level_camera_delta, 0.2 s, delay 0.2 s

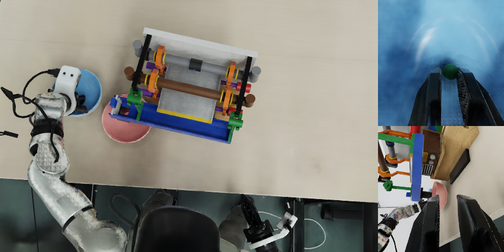R 127 838 48, -35 12 93, 24 97 -3, 17. L -296 920 327, 13 88 45, 97 -1 -25, 15. Camera 940, 0 97 26, 100 0 0

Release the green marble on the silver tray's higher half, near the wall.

R500500500500500500501 L497474486500500500489
